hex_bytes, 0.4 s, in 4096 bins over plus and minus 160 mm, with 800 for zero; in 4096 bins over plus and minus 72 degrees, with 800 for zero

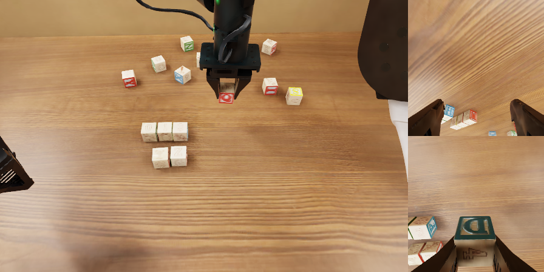R 43 347 383, 0 100 0, 100 0 -7, 29. L -288 331 198, 18 97 17, -73 2 69, 62. Camera 442, 0 79 62, 100 1 0

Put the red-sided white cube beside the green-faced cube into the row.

7B87189147FE7EC46BCD780080080080080080050E
